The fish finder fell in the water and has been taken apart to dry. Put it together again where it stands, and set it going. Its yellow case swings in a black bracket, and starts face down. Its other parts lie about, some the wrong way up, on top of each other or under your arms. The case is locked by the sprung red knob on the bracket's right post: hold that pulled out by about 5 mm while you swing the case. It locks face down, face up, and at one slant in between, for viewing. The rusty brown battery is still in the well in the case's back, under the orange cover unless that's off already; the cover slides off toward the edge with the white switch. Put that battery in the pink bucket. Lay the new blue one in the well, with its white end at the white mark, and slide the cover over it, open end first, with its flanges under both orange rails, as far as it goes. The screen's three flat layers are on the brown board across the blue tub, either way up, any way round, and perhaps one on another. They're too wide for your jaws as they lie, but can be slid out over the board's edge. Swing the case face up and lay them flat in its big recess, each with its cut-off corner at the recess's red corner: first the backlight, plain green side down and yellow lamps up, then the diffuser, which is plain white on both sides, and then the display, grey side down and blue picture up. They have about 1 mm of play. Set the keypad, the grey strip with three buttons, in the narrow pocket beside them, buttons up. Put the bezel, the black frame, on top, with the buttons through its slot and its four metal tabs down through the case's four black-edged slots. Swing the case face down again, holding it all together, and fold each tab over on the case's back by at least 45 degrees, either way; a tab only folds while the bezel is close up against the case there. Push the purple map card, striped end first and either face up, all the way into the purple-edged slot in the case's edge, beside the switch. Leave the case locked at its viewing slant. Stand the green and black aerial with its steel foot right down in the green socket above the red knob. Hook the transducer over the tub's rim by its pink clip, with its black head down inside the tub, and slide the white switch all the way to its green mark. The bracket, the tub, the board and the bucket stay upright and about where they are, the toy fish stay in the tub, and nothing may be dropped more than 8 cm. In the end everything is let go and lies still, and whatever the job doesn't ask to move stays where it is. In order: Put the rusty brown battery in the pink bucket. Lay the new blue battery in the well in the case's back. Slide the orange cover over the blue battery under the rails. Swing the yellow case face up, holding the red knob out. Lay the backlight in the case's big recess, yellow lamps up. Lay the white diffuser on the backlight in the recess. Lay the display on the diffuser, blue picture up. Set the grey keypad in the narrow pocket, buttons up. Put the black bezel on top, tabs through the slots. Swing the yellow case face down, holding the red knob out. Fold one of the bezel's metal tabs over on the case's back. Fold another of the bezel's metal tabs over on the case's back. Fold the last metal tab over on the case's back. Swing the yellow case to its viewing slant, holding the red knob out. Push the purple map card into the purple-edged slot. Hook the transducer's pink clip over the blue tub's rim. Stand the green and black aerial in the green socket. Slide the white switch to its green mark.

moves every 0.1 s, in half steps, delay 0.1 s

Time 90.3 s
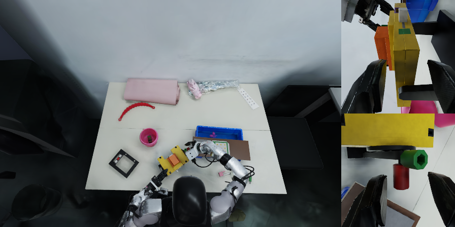C562 R523759325444581520452449571047e577712282 L494763296571501571499600499047e447735228

L508496498
L504496500
L502498500
hold
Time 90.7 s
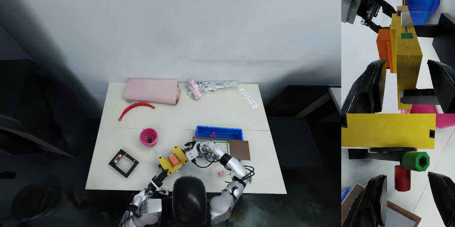C562 R522760325444581519451449571047e577712282 L495762296571500570501600499047e447735228

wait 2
R502502498498502498491 L500502498498502498491
R504504496498502498491 L500502498496502498491
R504504496498502498482 L500502498496502498482
R502502498498502500482 L498502500498500500482
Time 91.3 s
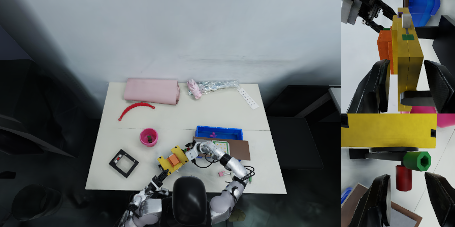C562 R523760324445581520452450572034e577712281 L495762295572500570502600498033e447735228

R500502500500500500482 L500502500498500500482
R500502500500500500484 L500502500498500500484
R506500504500500500487 L500500500500500500486
R508500506500500500488 L500500500500500500491
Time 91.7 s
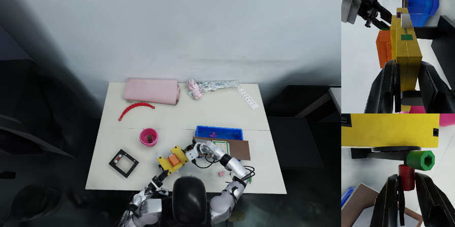C562 R523760324445581519452450572017e578712281 L495762295572501569502600497021e447735228

R508500506500500500493 L500500500500500500491
R510500508500500500493 L500500500500500500491
R510498508500500500493
R512498509
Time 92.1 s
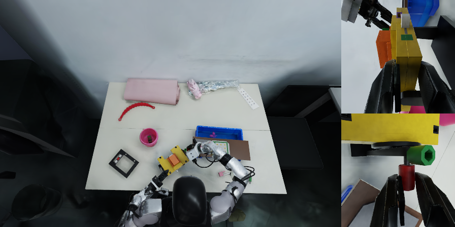C562 R524760325445581519451450572017e577712281 L495762295572501569502600497021e447735228

R512500509
R510500508
R510500508
R508500508
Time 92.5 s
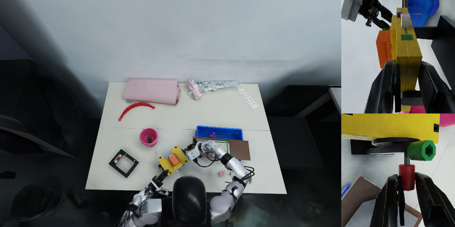C562 R525760325444581518450450571017e577712281 L495762295572501569502600497021e447735228

R508498508
R508498506
R508498506
R508500508
R508500506
R508500506
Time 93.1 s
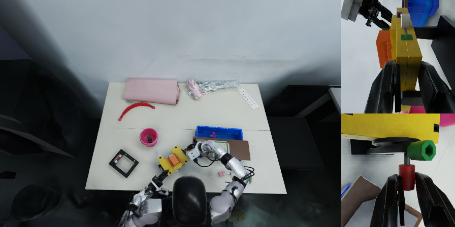C562 R525760325444581518450450571017e577712281 L495762295572501569502600497021e447735228

R508498506
R506498506
R506500506
R506500506
R506500506
R506498504
R506500504
R506500504
R506500504
R506500504
R506500504500504500484 L500496500490500492490
R506498504 L498492502477500485490
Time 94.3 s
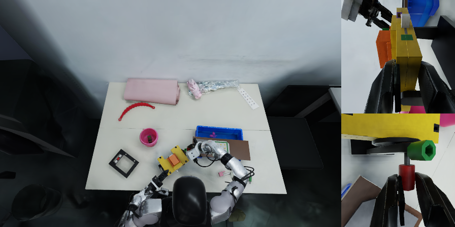C562 R525760325444581518450450571017e577712281 L495762295572501569503600496021e447735228

R506498504 L498488502467500477490
R506500504 L498486504463500474490
R506500504 L496488504461500474490
R504500504 L496488504459500474490
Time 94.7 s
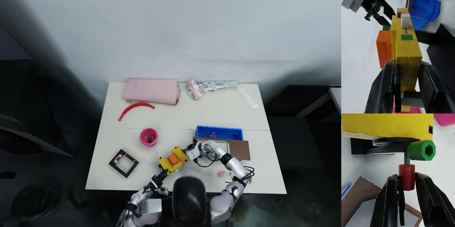C562 R525760325444581518450450571017e577712281 L495760296573505568516596476021e445733229

R504500504 L496488504459498474490
R504500504 L496488506459498474490
R504500504 L494490506461498474490
R504500504 L494490508461500474490
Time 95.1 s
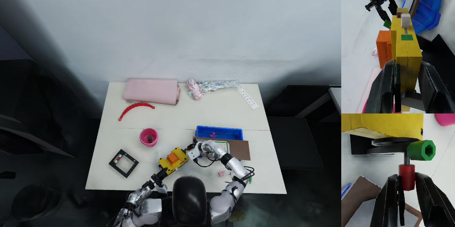C562 R525760325444581518450450571017e577712281 L495758297574510567532581452021e442731231

R504500504 L492492508459500474490
R504500504 L492492508459500474490
R504500504 L492494508459500474490
R504500504 L492494508459500474490
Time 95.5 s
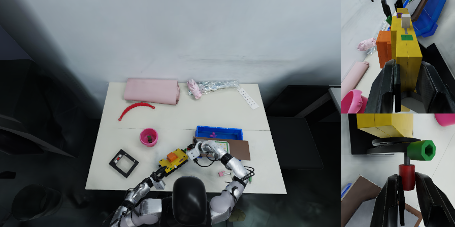C562 R525760325444581518450450571017e577712281 L494757298576513564543564436021e440729233

R504500504 L490496508459498474490
R504500504 L490498508459498476490
R504500504 L490498510459500476490
R504500504 L490498510459500474490
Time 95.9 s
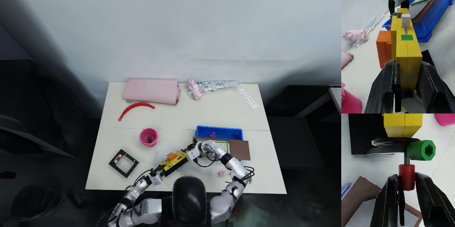C562 R525760325444581518450450571017e577712281 L493756300578516561551540424021e438726236

R504500504 L490500510459500474490
R504500504 L490500510459498474490
R504500504 L490502510459498476490
R504500504 L490504510459500476490
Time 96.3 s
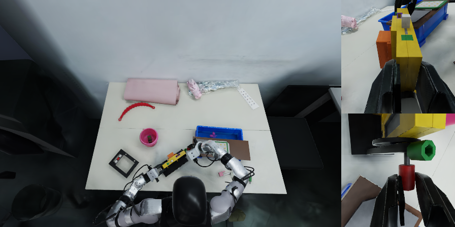C562 R525760325444581518450450571017e577712281 L491755302580517557555513418021e437725239

R504500504 L488504511459500476490
R504500502 L488506511459500476490
R504500502 L488506511459500476490
R504500504 L488508511459500476490
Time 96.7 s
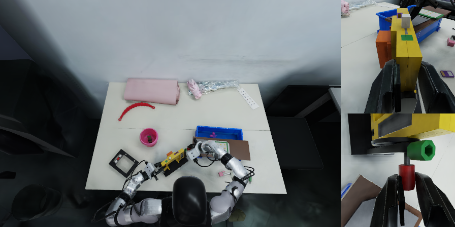C562 R525760325444581518451450571017e577712281 L490755303583517553555484418021e436724242

R504500504 L488508511459500476490
R504500502 L490508510459500476490
R504500502 L490510508459500476490
R504500502 L490512508459500476490
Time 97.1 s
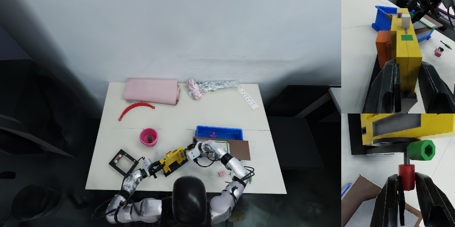C562 R525760325444581518451450571017e577712281 L489756305586516549551457425021e436724245

L488512509459502476490
L490512508459502474490
L490514506459500476490
L490514504459500476490
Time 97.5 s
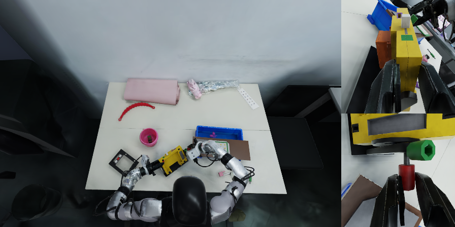C562 R525760325444581518451450572017e577712281 L488758307588512545540431440021e436725249

L490514504459500476490
L492514504459500474490
L492516502459500474490
L492516502457500474490
